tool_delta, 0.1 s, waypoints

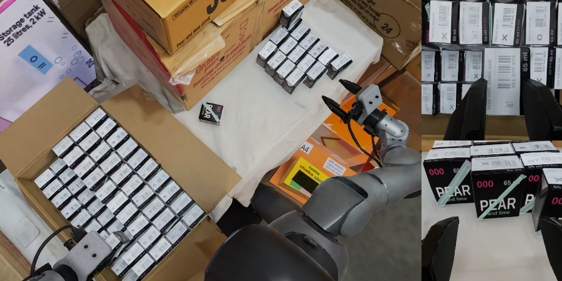R 314 795 282, -64 29 71, 74 1 67, 57. L -206 681 -87, 35 88 33, 71 -2 -71, 23. Camera 854, 0 98 19, 100 0 0

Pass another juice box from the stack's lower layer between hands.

R496501509500499499501 L495498513500501501495
